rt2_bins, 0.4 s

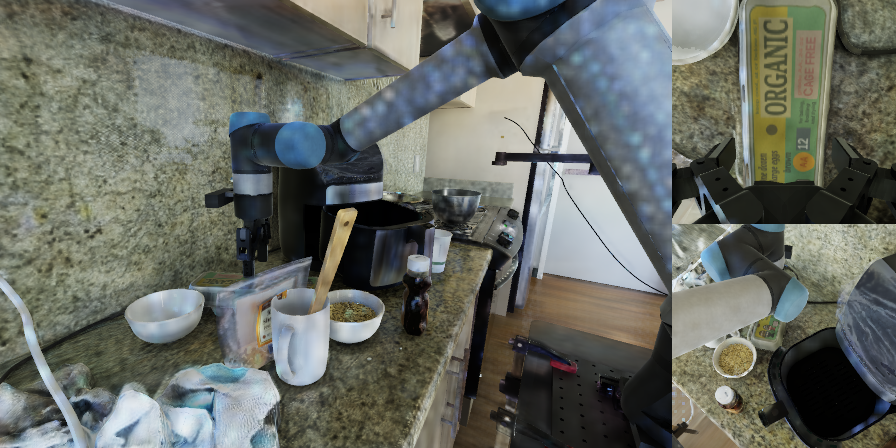R 691 84 101, 0 1 -100, 47 -88 -1, 85. Camera 212 534 357, 52 -82 -25, -84 -54 1

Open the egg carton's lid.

0 128 127 108 128 128 128 0
